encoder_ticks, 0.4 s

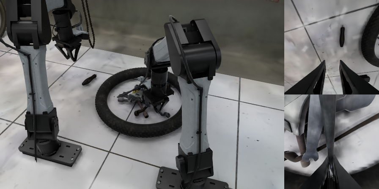R joints 31 110 67 -48 0 -17, 283 -65 13, -1 -1 -100, 74 -67 0, 10. L joints 15 114 102 -79 0 31, 364 333 136, -1 0 -100, -27 -96 0, 36. Camera -339 -181 641, 72 21 -66, 28 -96 0
2396,3298,2815,1500,2052,1853,10,2224,3350,3214,1152,2046,2400,36

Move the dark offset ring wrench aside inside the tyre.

2396,3259,2881,1390,2047,1852,0,2224,3350,3214,1151,2046,2400,36
